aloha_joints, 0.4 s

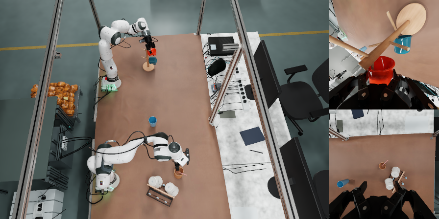R joints 0 -1 -1 -89 2 94 1, 572 -524 492, 11 2 -99, -2 -100 -2, 89. L joints 22 2 24 -125 -47 95 -90, 435 703 274, 29 -74 -61, 52 66 -54, 72. Camera 449 -1000 2271, 3 46 -89, 100 -6 0
[0.392, 0.032, 0.420, -2.189, -0.824, 1.661, -1.564, 0.80, 0.003, -0.026, -0.017, -1.557, 0.028, 1.634, 0.019, 1.00]

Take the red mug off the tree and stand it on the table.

[0.388, 0.030, 0.414, -2.166, -0.827, 1.651, -1.588, 0.35, 0.003, -0.026, -0.017, -1.557, 0.028, 1.634, 0.019, 1.00]
